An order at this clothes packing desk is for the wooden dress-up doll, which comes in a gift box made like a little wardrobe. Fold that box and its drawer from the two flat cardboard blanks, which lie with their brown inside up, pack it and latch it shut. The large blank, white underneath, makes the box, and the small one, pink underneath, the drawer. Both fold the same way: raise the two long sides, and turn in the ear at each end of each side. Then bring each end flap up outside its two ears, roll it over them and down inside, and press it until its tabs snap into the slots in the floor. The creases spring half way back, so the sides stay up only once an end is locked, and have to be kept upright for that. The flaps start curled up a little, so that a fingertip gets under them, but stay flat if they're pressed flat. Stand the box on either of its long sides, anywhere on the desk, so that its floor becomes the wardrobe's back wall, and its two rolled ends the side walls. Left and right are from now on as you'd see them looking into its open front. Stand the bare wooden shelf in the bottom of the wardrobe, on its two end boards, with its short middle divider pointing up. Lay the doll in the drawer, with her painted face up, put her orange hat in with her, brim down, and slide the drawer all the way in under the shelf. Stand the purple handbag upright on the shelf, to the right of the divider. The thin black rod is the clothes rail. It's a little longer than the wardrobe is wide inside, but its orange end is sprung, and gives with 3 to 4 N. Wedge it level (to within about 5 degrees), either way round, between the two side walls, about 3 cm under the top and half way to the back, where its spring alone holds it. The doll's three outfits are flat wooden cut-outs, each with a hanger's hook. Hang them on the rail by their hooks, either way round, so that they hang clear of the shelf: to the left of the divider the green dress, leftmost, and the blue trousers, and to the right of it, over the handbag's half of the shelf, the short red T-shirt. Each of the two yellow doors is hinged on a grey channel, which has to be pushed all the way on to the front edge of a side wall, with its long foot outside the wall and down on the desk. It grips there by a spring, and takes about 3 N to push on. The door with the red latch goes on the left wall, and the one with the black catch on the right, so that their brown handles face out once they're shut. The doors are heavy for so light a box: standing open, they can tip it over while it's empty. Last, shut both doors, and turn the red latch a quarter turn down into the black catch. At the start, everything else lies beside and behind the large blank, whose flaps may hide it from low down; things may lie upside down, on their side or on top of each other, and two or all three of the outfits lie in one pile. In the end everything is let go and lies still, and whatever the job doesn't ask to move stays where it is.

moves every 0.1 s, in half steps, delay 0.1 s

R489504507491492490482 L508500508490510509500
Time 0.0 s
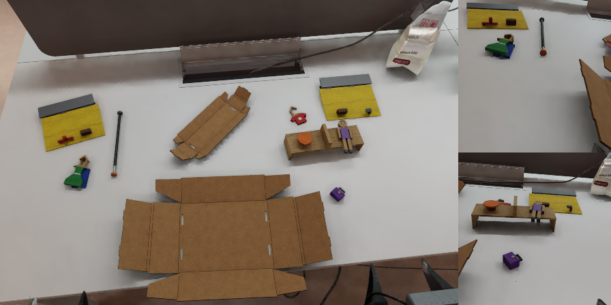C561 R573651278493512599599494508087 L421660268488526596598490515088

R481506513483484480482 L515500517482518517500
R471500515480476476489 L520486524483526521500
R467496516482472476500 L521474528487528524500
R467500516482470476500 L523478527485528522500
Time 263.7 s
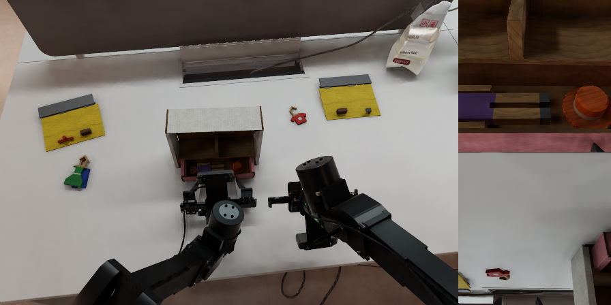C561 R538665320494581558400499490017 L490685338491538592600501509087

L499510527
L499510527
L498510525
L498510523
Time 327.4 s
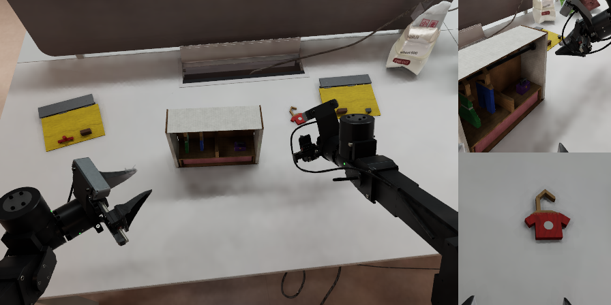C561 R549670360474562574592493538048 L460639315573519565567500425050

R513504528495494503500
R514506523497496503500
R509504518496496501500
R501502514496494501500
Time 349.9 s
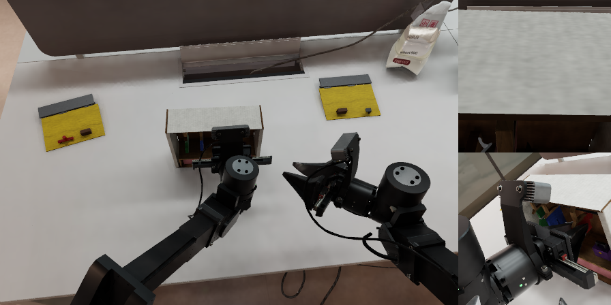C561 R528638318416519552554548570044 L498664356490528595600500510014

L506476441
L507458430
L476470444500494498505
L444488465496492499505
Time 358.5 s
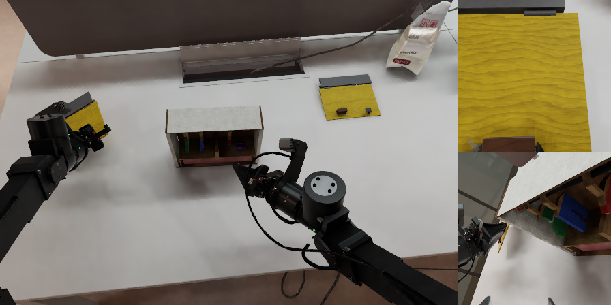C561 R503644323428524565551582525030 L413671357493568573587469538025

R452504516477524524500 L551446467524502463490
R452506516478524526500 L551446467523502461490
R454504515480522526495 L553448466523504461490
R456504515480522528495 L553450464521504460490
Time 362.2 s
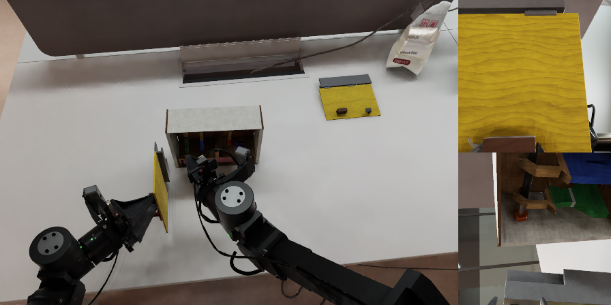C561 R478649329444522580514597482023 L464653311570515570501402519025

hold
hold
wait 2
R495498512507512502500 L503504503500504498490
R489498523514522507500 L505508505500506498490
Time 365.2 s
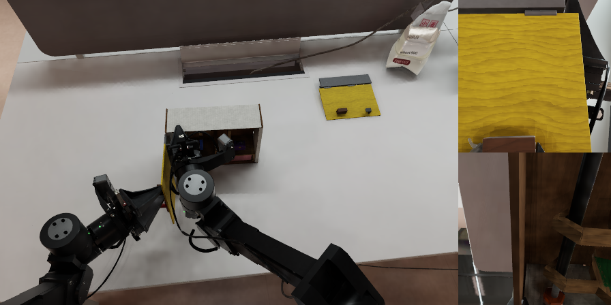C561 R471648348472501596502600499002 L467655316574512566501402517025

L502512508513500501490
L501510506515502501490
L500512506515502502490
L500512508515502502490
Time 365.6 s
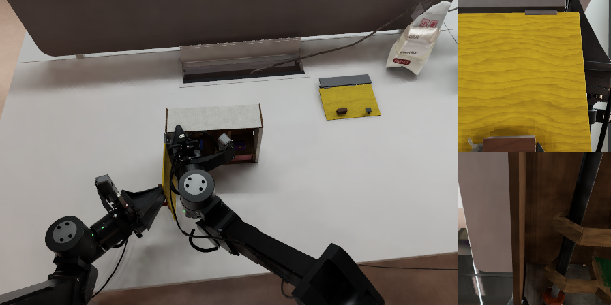C561 R471648348472501596502600499002 L467657317574508567501401510025

L500512508515500502490
L500512508515500501490
L501510512511500501490
L500504516506500500490
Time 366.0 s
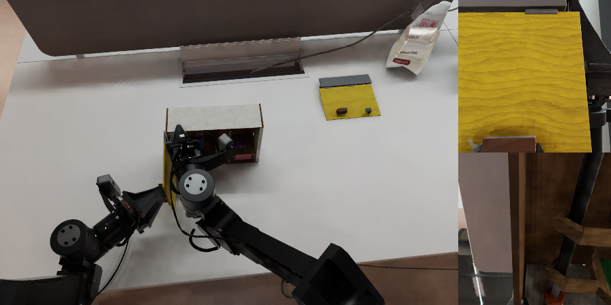C561 R472648348472501596502600500002 L467660319575503567502400502025

R495502495 L499502519
R495502495 L497502519
R495502495 L497502519
R493502496 L497504521502496500490
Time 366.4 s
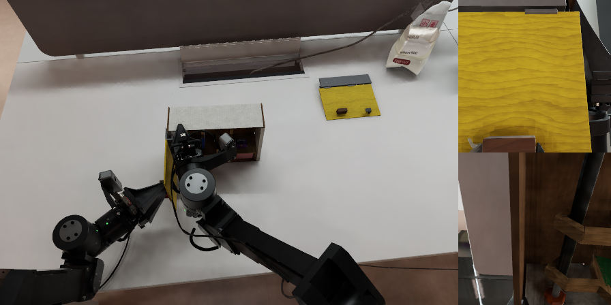C561 R473648349474501596503600500002 L467660321576501565502400499025

R490502492 L495504520
R487502491 L491502523500492500490
R485502491 L490504527500490500490
R487502491 L491504523500492500490
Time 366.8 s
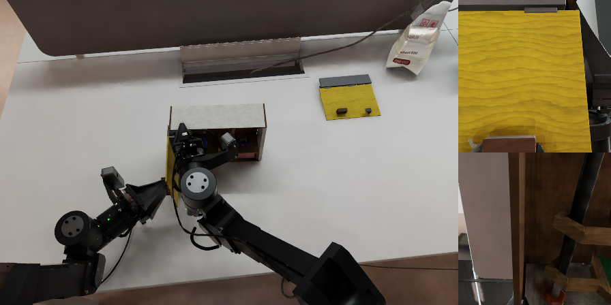C561 R473648349474501597503600500002 L468660324577500564502400498025

R493502496 L493502514
R495502497 L495502512498494500490
R495502497 L495502512498492500490
R495502497 L495502512498492500490
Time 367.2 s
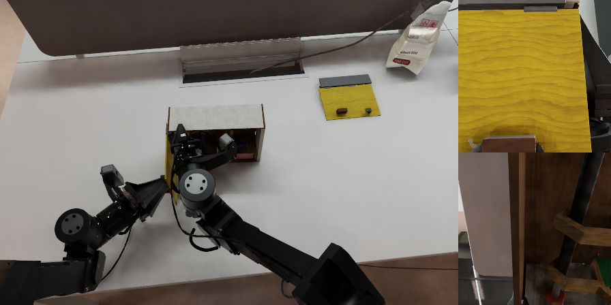C561 R473648349474501597503600500002 L467660324577500564502400497025

R493502498 L495502512498492499490
R495502497 L495502512498492499490
R495502497 L495502512498492499490
R495502497 L495502512498492499490
R495502497 L493502512498492499490
R495502497 L493502512498492499490
R495502497 L495502512498492499490
R495502497 L493502512498492499490
R495502497 L493502512498492499490
R495502497 L493502512498492499490
R495502497 L493502512498492499490
R495502497 L493502512498492499490
R495502497 L493502512498492499490
R495502497 L493500506496492499490
R495502497 L494500501494492500490
R495502497498498500516 L495500495494492500490
R495502497500500500516 L494498491494494500490
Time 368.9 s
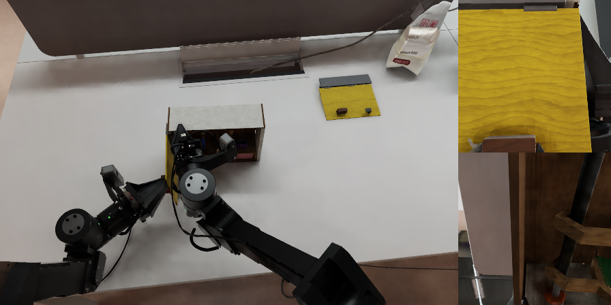C561 R472648349473501596502600500002 L467660324576500564503400497025

R507500502500506498511 L496500491
R532488523504514501500 L502502491
R549486500505516503500 L504502491
R555486466505514503500 L504500491
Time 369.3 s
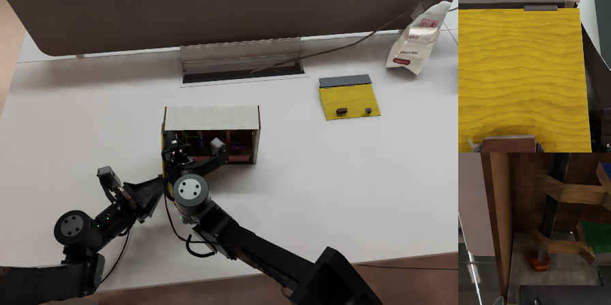C561 R468651345467504594504600497017 L466660325573502568503400499026

R546480460505510503500 L504502491
R546468460506506507500 L504502491
R561474462505506505500 L504502491
R562478474505508505500 L504502493
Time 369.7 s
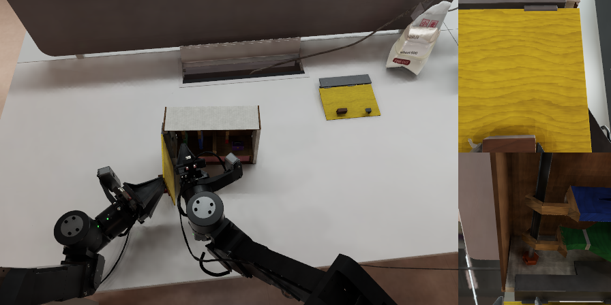C561 R476651336469505595505600496017 L466660324573502568503400500025

R562476476505506505500 L503500495500504500525
R568478469505506505500 L503500495500504500525
R559478473505506505500 L501500498500502500520
R560486493505506488505
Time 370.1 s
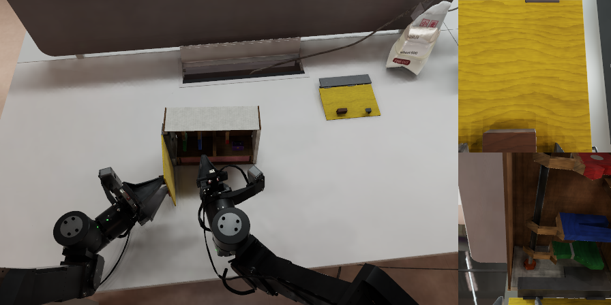C561 R487651330470505595504600496017 L467660323575502566502400500047

R570496509503506472505 L497500503
R581502519505508462500
R581506519504508458500
R577510518502506456505 L526500506500484500500
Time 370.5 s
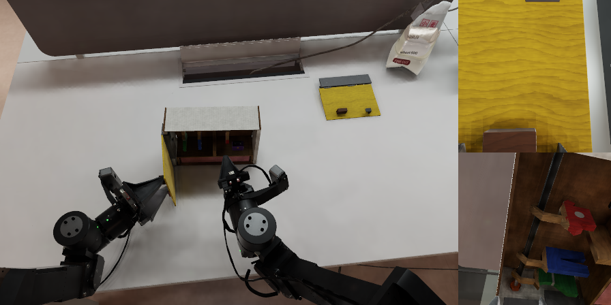C561 R499652330473509596521598497021 L467660323575502566502400500049

R577508520502504456505 L554498509500470498500
R579510526500504457505 L570496518501462498500
R577510526500502457500 L563492528502458500500
R577512528500502457506 L547494542502456500500
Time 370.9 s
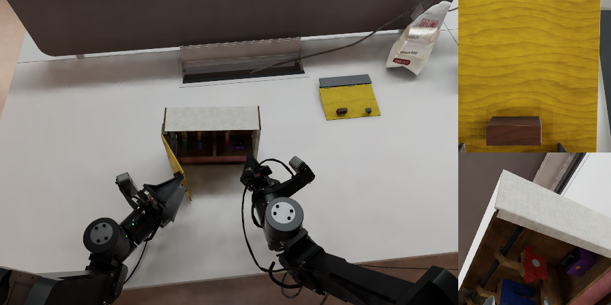C561 R511654333476516596544590496027 L476661324565503576502400502049

R578512530500502457505 L543502549500456500500
R552504520499502471500 L523510534498470500500
R550504520499500471500 L517508537498472500500
R560506526498500466500 L518506549498466500500
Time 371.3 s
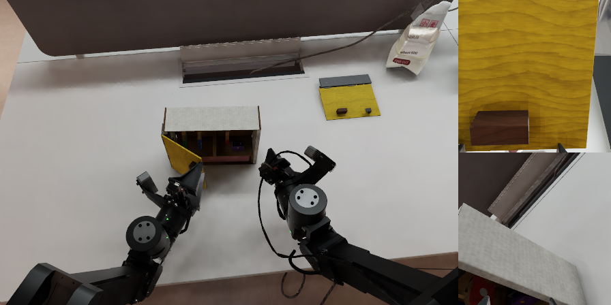C561 R524657338480524595564577494032 L485659332545501589502400501049

R556504525500502473500 L514506538498472500500
R554502528500500473508 L511510528497478503500
R557502531499498469508 L507508535499478502500
R555500530500500473500 L501508531498482500500
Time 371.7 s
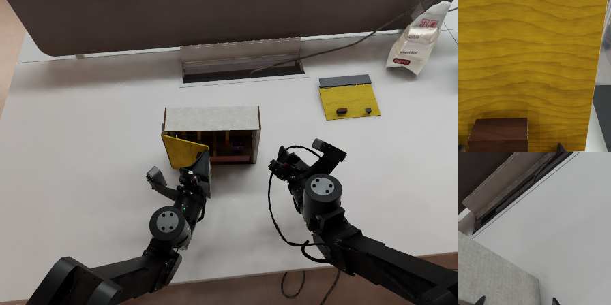C561 R533660342482531593578563495038 L487659340528501596502400501049

R557504531499500471500 L504510524498486500500
R558506535496496468500 L502506526498484500500
R555508532497498472500 L503506520499486502500
R558512533495498472506 L502508510499492502500
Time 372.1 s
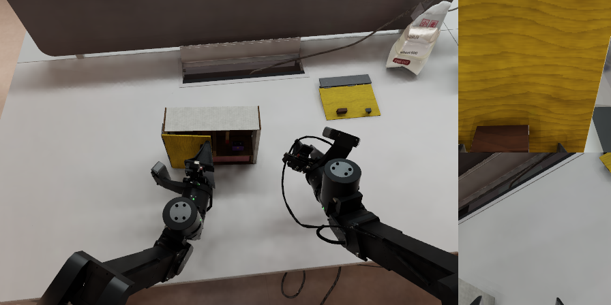C561 R542662347484535592586550496040 L487659345519501598501400501049

R559512539494496468506 L501508504
R557510537495496472500 L500508502
R561512536495496472500 L500506473
R560514541493494471500 L497506447
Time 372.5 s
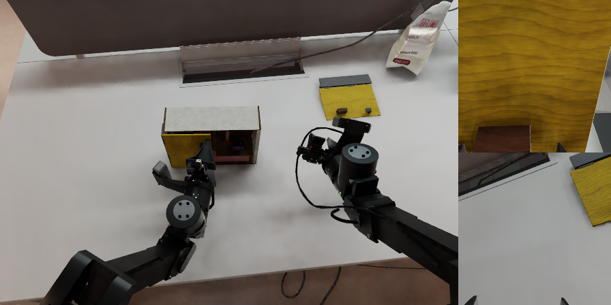C561 R552664353488541590594535497045 L487659346516501599502400501049

R560510541495494472500 L498498441
R563512544493494473500 L504478443
R562512549493492473500 L511474444
R559512545493492473500 L516476447502500500500
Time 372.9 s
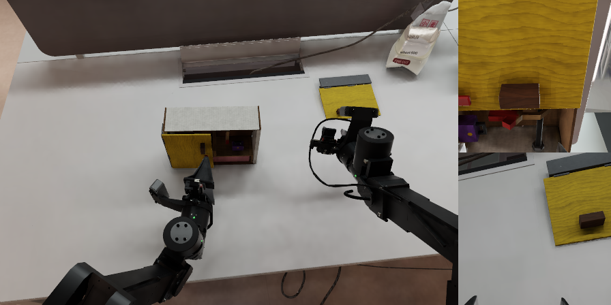C561 R563668362489549587598518502045 L487660334516503599503400503049

R540508527495496481500 L510484467
R535506524496498484500 L503492487
R530504528499496486500 L498496499
R534502529499498488500 L500496498
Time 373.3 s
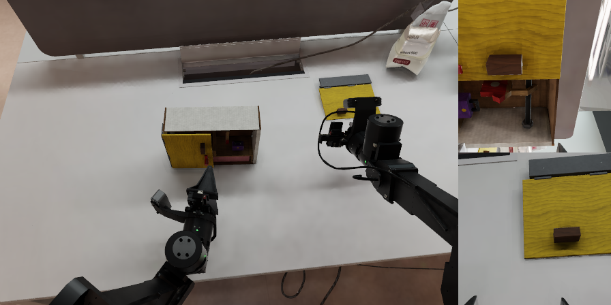C561 R569670367490553584599508507045 L488658329516503599503400502049

R535502524497500488500
R528500520498500490500
R520500516500500492500
R520500514500500494500
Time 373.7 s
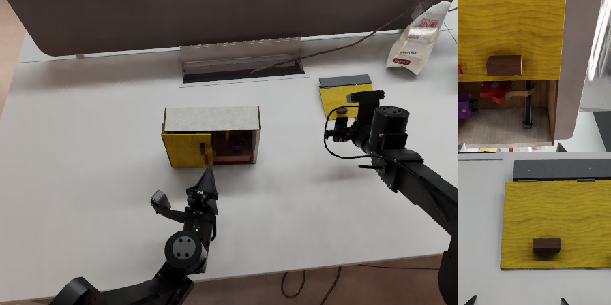C561 R573671371492556583600502509045 L488658329516503599503400502049

R520498516500500494500
R520496516500500494500
R522496515500500494500
R519496510
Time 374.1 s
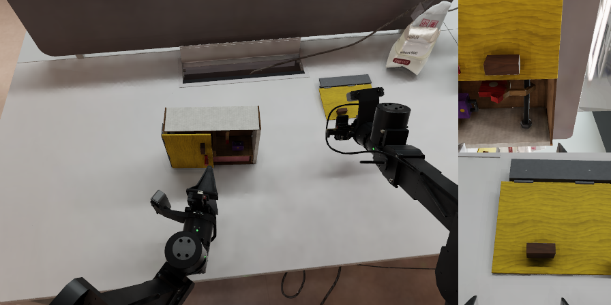C561 R575672373491557582599500511045 L488657329516502599503400502049

R514496507
R512494505
R510494506
R510492506
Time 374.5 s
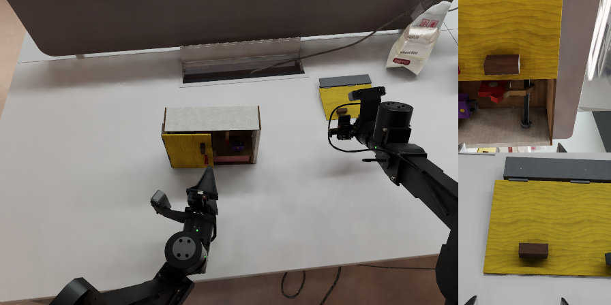C561 R576672374491557582599499511045 L488657329516502599503400502049

R510492506
R509494504
R507498502
R505498503
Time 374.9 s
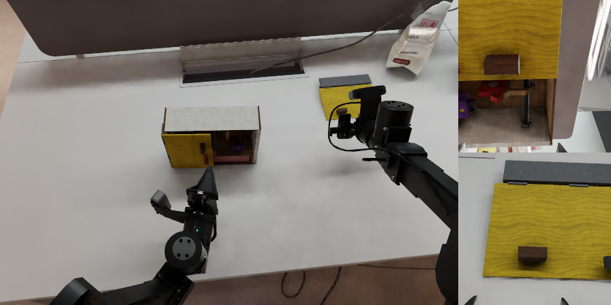C561 R576672374492557582599499511045 L488657329516502599503400502049

R502498501
hold
hold
hold
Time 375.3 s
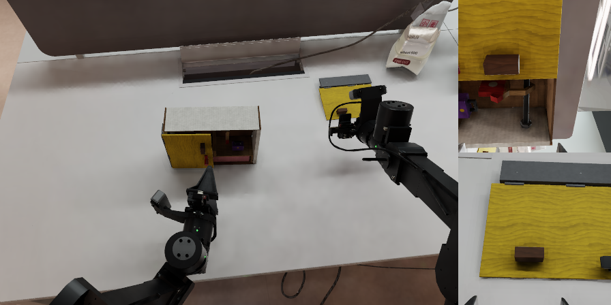C561 R577672374493557582599498510045 L488657329516502599503400502049

R502516516
R502534533
R501544537501498498493
R501540531500498498493
R500524527
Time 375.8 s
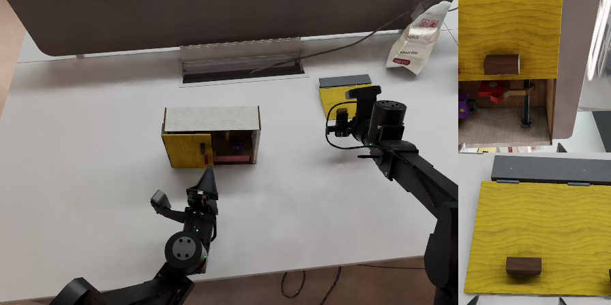C561 R577677379493556582599498510043 L488657329516502599503400502049

R498516523
R497516519
R497518513
R500512506
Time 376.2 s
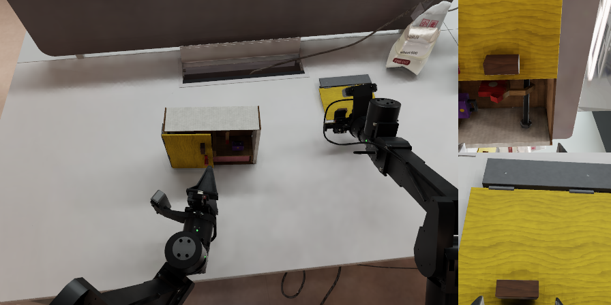C561 R577681384493555583599497511039 L488657329516502599503400502049

R500510506
R498508509
R497512511
R497514511
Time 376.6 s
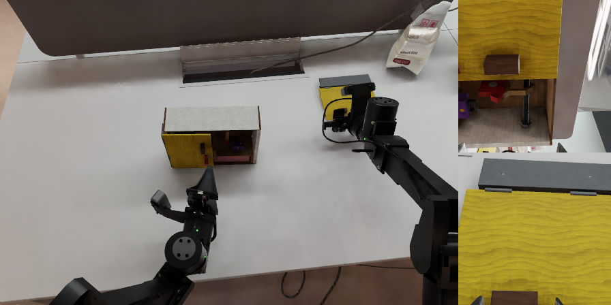C561 R577683387493555583599497511039 L488657329516502599503400502049

R497510505
R498506500
R498504499
R498504499
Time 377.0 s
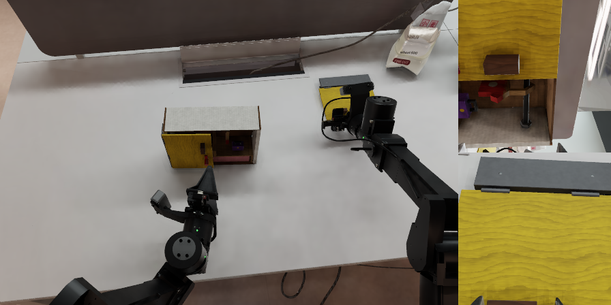C561 R577684388493556583599497511039 L488657329516502599503400502049

R498504499
R498504499500500500461
R498502499500500500461
R498500499500500500475
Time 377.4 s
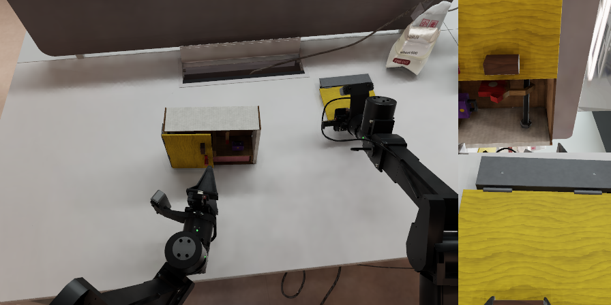C561 R577684388493556583599497511026 L488657329516502599503400502049

R498502499500500500475
R498502499500500500475
hold
hold
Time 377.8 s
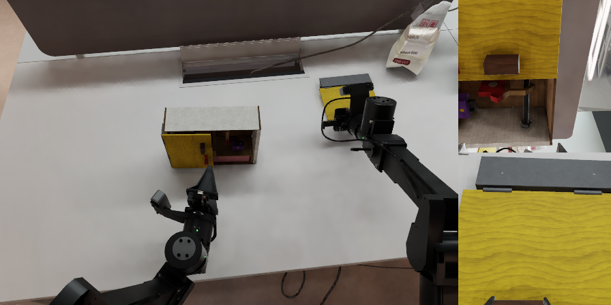C561 R577684388493555583599497511026 L488657329516502599503400502049

hold
hold
R500476498 L514494507495512503492
R500452498 L528486512489522505492
R500432498 L530488513487524505486
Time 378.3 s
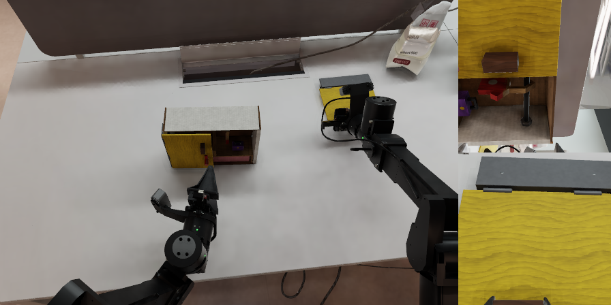C561 R577684387493557582599497511026 L490656329519504598504400503044

R501414504 L525496510487520505490
R491420482509502510490 L525500508487520505494
R479438456509504520490 L525496510486520503500
R470448446511506526490 L526492512486520503500
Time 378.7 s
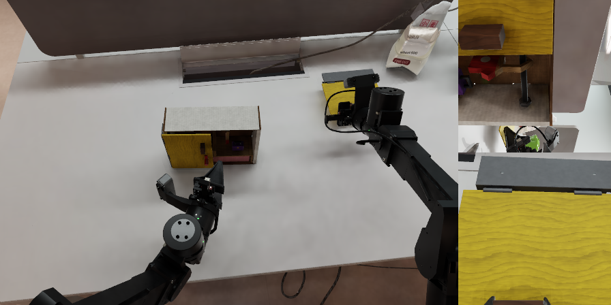C561 R576674383492558581600499510026 L495654331531512594508401510032

R464448447512506530490 L523494509488518503491
R467442449514506532490 L518498506488514503491
R468442452514506532490 L514498505490512500495
R468448452514506532490 L518494508488516501500
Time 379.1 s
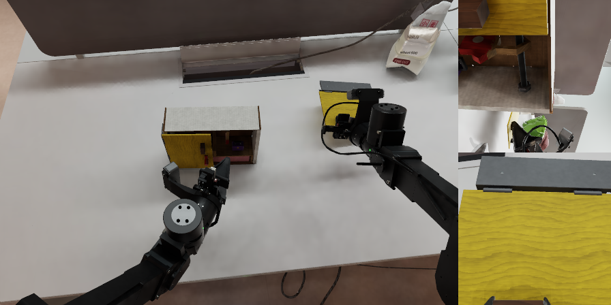C561 R570670370487556582599516505026 L499653332540518590511402515024

R463450449513506534490 L525490510486520501500
R467454459512506530490 L525490508486518501500
R466452461510506531490 L515496502492512500500
R464454453509506535490 L504502501496504499500
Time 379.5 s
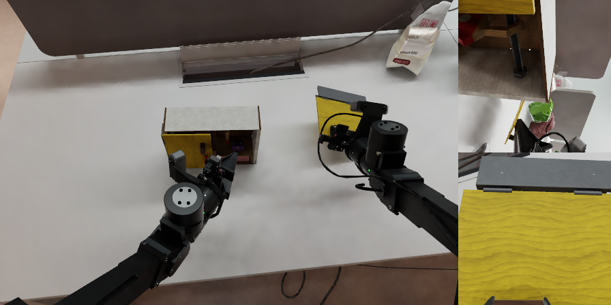C561 R564666360482551584595531501026 L502652334548524584513403520024

R468458463510504531490
R466458463510504531490
R464460455507504535490
R469462465507504529490
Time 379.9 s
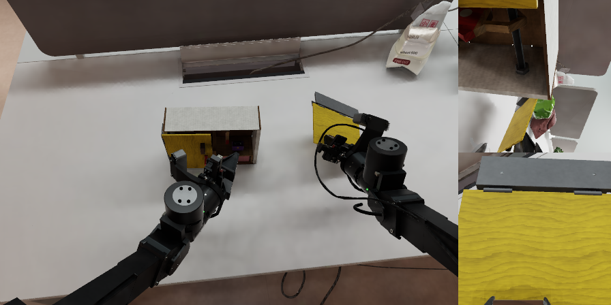C561 R557662349476547585587550497026 L503652334549525583513403521024

R467462465506502532490
R463462458505504536490
R469466468505502530490
R466466469506502532490
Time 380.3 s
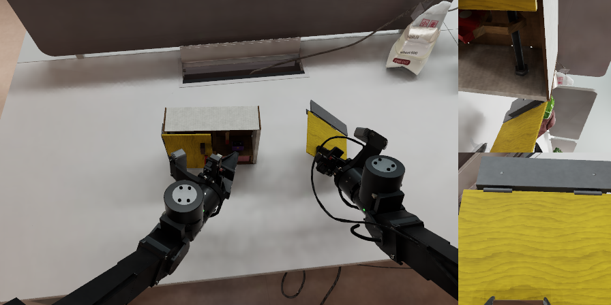C561 R551659341471543585577564494026 L503652334549525583513403522024

R461466460505502536490
R468470471505502528490
R467468473503502530490
R462468464501504537490
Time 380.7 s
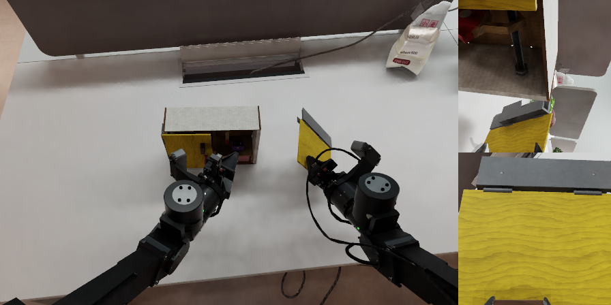C561 R543656332464538585563577492026 L503652334550525583513403522024

R452468454500502543490
R450468457499502546490
R451470459497502546490
R452472463497502544490
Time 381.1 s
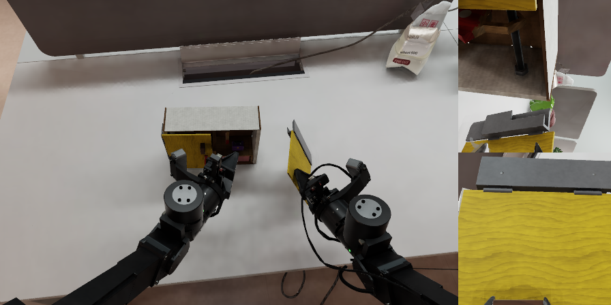C561 R536655324458533584546588488026 L503652334550525583513403522024

R470474481501502531490
R476476487500502527490
R474478486501500529490
R469482483499498529490
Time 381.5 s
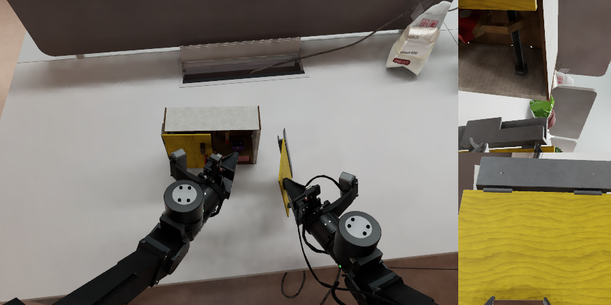C561 R528654317452527583525595484026 L503652334550525583513403522024

R480480493501500520490
R484484496502502516490
R486488495502502516490
R484488496502500516490
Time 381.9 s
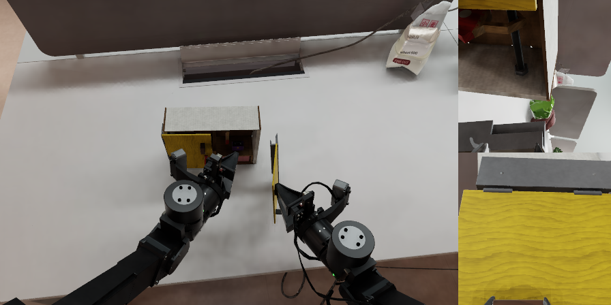C561 R523653314448524582514597481026 L503652334550525583513403522024

R487486499501500514490
R487486499501500514490
R487486497501500514490
R487488497501500512490
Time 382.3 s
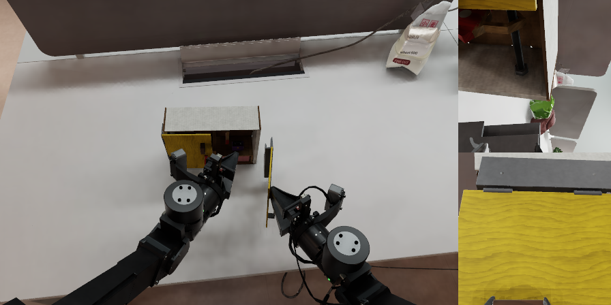C561 R521653312446522582507598479026 L503652334550525583513403522024

R492486500502500510490
R497488503504500507490
R499488504505500505490
R500488506
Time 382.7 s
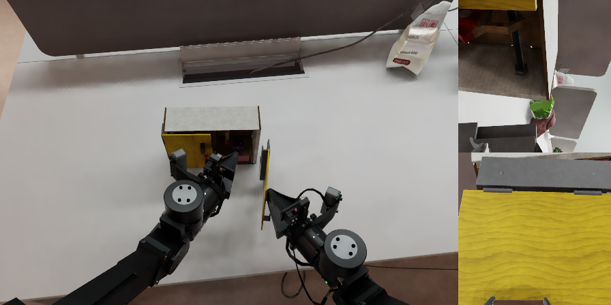C561 R519653311445521581504597478026 L503652334550525583513403522024

R500486506
R499486504
R499488504
R499492504
